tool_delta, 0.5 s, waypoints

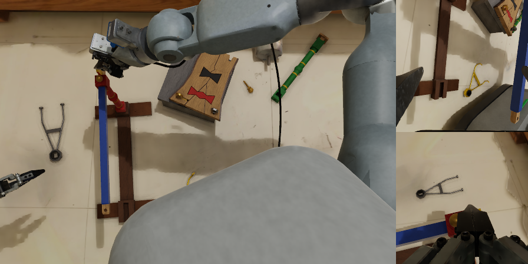R -263 841 356, -70 71 7, 11 0 99, 0. L -413 894 84, 60 68 42, 69 -71 16, 101. Camera 1203, 0 98 22, 100 0 0

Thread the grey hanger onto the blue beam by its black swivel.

R501501498500500500500 L444464530514461550501
